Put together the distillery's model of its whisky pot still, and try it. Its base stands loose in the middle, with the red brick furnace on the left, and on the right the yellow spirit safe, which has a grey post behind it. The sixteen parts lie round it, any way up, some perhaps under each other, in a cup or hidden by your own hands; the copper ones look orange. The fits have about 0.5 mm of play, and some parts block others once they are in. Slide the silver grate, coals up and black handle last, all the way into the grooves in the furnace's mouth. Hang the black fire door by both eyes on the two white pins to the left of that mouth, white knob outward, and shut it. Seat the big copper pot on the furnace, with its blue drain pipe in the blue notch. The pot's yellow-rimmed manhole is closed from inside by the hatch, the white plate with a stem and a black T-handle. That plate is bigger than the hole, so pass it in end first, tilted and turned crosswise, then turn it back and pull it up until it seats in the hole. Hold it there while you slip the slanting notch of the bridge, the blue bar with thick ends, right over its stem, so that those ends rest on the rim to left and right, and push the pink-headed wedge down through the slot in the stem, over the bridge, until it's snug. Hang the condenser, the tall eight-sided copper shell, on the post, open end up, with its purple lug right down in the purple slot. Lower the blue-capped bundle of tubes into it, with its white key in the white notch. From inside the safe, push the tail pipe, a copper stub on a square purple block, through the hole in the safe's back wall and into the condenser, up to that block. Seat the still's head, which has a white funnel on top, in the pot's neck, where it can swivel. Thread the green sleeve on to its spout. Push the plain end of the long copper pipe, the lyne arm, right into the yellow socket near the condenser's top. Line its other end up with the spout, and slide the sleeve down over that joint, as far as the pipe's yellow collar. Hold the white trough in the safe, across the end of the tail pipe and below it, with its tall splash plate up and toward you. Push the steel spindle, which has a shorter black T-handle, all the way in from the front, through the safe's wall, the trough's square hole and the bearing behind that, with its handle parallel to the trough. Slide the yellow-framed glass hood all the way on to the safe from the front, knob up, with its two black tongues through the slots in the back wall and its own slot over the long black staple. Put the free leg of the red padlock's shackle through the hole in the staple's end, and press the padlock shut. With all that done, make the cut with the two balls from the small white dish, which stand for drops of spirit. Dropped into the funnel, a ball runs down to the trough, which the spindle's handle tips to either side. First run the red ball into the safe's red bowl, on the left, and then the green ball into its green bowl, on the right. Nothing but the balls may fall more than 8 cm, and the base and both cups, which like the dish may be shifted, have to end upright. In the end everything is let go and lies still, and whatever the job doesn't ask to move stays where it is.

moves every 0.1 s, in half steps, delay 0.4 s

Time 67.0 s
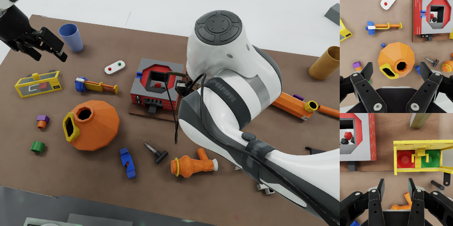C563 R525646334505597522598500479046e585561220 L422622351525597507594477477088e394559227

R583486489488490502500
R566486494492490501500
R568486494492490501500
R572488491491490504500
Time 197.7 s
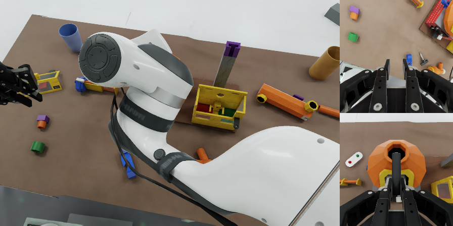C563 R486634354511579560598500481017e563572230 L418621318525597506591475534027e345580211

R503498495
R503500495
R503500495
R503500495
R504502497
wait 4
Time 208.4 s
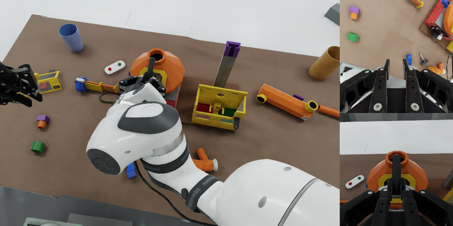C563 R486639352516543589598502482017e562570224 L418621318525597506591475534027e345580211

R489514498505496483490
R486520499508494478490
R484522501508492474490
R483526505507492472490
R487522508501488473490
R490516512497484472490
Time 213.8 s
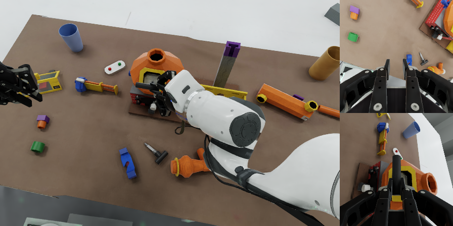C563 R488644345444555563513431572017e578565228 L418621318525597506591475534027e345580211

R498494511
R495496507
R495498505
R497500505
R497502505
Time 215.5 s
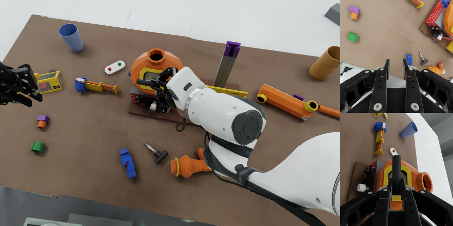C563 R489642347445554564513430570017e579565229 L418621318525597506591475534027e345580211

hold
R500498498
R499498496
R499496492
R498492488
R497492486
R497490486502502500490
R500490488
R501494486
R507500481
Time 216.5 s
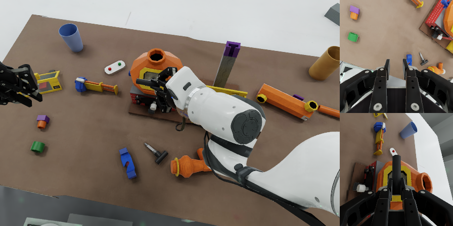C563 R488642347444553564513430570017e578566229 L418621318525597506591475534027e345580211

R511502484
R512500486
R510496486
R506492489
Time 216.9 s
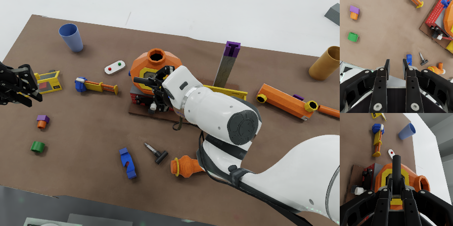C563 R487641347445553565514429569017e577565228 L418621318525597506591475534027e345580211

R504492491
R501494496
hold
hold
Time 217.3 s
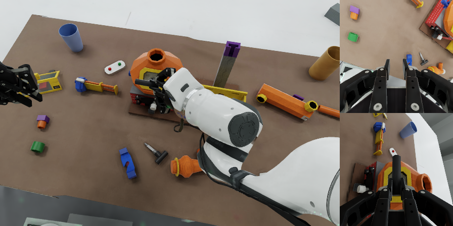C563 R488642346445553565513429570017e577565227 L418621318525597506591475534027e345580211

R496504503
R496504503
R496504503
R496502503
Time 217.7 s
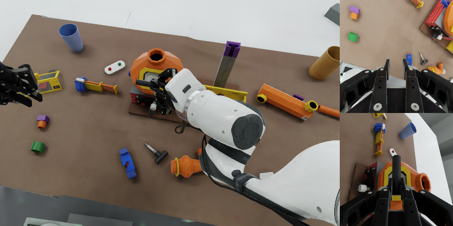C563 R489641345445553565514429570017e578564226 L418621318525597506591475534027e345580211

R499502504
R499502504
R499502504
R499502504
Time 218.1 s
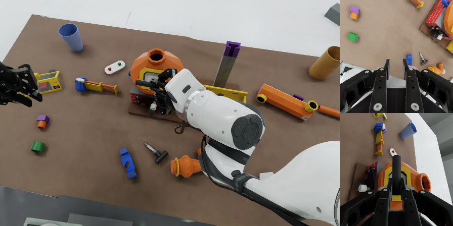C563 R489641345445553565514429570017e578564226 L418621318525597506591475534027e345580211

R499502504
R499502504
R499502504
R499502504
R499500504
R499498504
R499498504
R499496504
R499496504
R499496504
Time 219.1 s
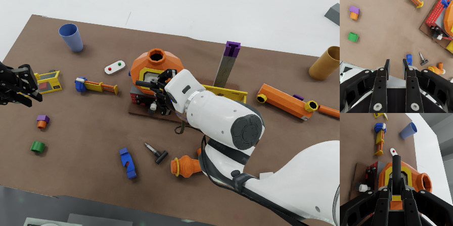C563 R489641345445553565514430570017e578564226 L418621318525597506591475534027e345580211

R496498503
hold
hold
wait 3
R497500496498500498490
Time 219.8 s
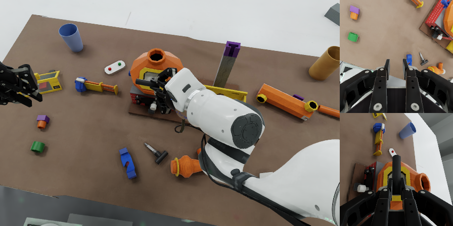C563 R488641346445553565514429569017e578565226 L418621318525597506591475534027e345580211

hold
hold
R504502501
R504502501
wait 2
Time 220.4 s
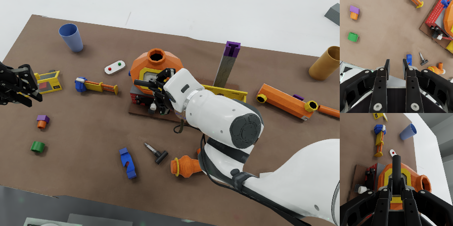C563 R487641345445553564513429570017e578565226 L418621318525597506591475534027e345580211

hold
R501498496
R501496496
R501494492
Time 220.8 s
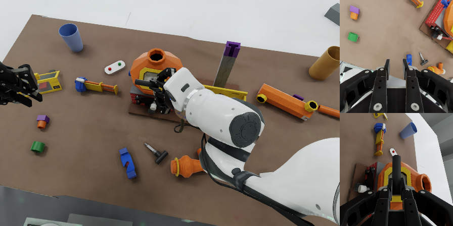C563 R488641346445554564513430570017e578565227 L418621318525597506591475534027e345580211

R500490490
R502488487
R501486486
R503486485
R503486485
R506488487
R506490487
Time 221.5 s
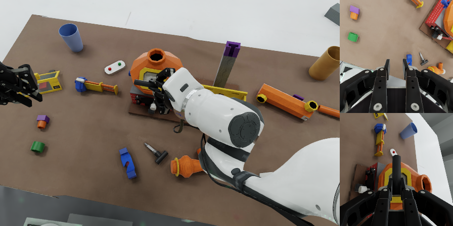C563 R487641345445554564513430570017e578565226 L418621318525597506591475534027e345580211

R506492487
R506494487
R506494487
R506494487
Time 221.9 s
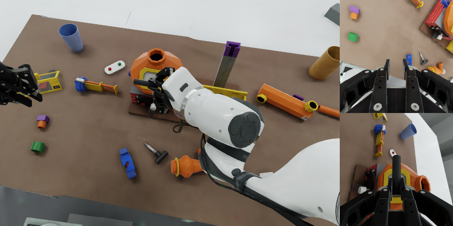C563 R487640345445554564513430570017e579564226 L418621318525597506591475534027e345580211

R504496487
R504496487
R503498491
R501500496
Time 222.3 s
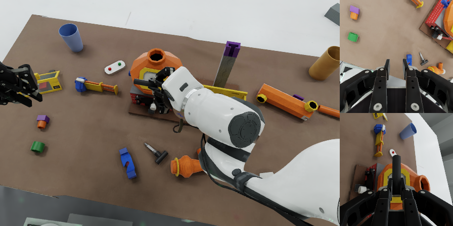C563 R487640345446554564513430570017e579564226 L418621318525597506591475534027e345580211

R500502498
R500502498
L512494500498500498500
L526488499494500499500
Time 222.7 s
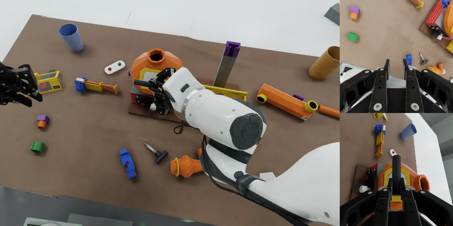C563 R488639344446554564513430570017e579564224 L418621318525597506591475534027e345580211

L555482502485502497525
L577476508479500498525
L566480516480498502523
L574492529479498506511
L581504534475498507500
L586510535473496507500
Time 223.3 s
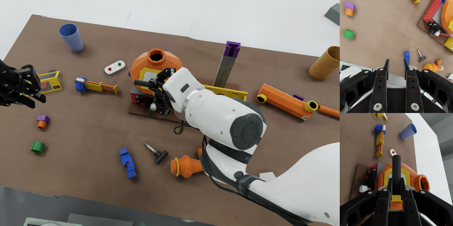C563 R488639344446554564513430570017e579564224 L422620316528596503590472533035e345580213

L586528537471496507500
L582542538471496507500
L576550537473496507500
L561566536472496505500
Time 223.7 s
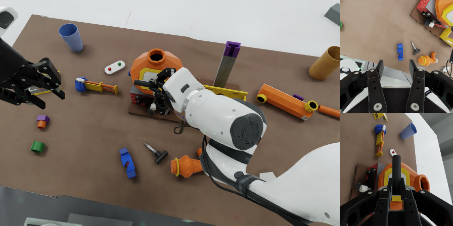C563 R488639344446554564513430570017e579564224 L433619316531595494590473534052e349575221

L551578535474498505500
L545588536476498504500
L535596536478500502500
L528600533478500504500
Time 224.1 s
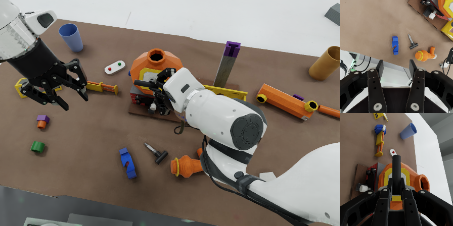C563 R488639344446554564513430570017e580564224 L445624318530593480590479537052e357568232

L524606532478500504500e615470552
L518582531487498504500e601476539
L514586530487498504500
L511592528485500505500
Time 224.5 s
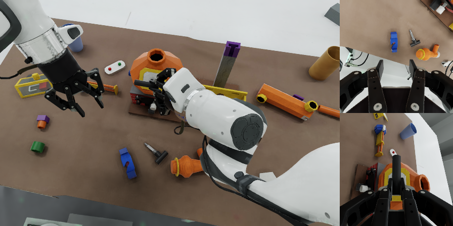C563 R488639344446554564513430570017e580564224 L451636318531589467591484539052e366565240

L507604527482500503500
L503588528487500506500
L504592522485500509500
L507594515483500507500
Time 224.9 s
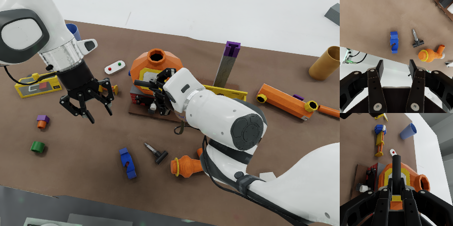C563 R488639343446554564513430570017e580564224 L454647318531585457591487540052e376562245

L506600513481502508500
L506606509481502508500
L505604507481502509500
L505594507484502511500
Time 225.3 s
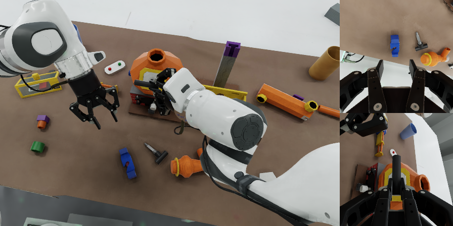C563 R488639343446554564513430570017e580564224 L455658318532580449591490541052e388561250

L501580506488502510500
L499566508491502508500
L497554507493500507500
L497546507495500505500
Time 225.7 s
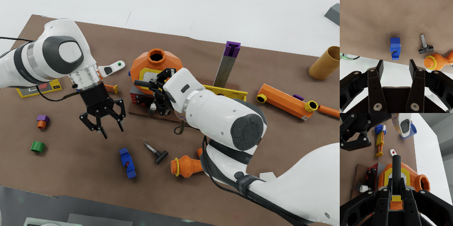C563 R488639343446554564513430570017e580564224 L458670314532573440591494541052e403562255

L496540509495500505500
L494536511
L492536512e530516521
L494538511e528516521
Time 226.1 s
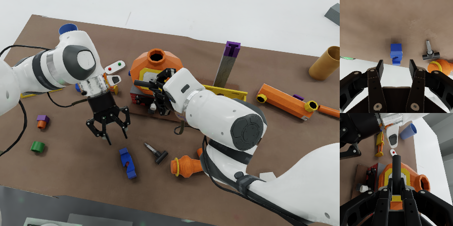C563 R488639343446554564513430570017e580564224 L460677311529571436592498540052e414565258

L494540509
L493542507
L492540510
L492540512
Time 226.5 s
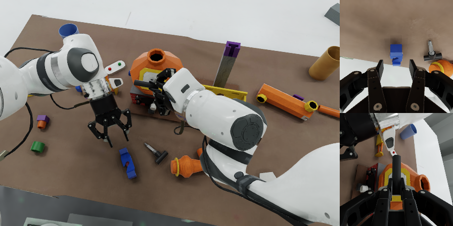C563 R488639343446554564513430570017e580564224 L461679310529569434592499539052e416565258

L491538516
L491536518
L491536520
L491536520
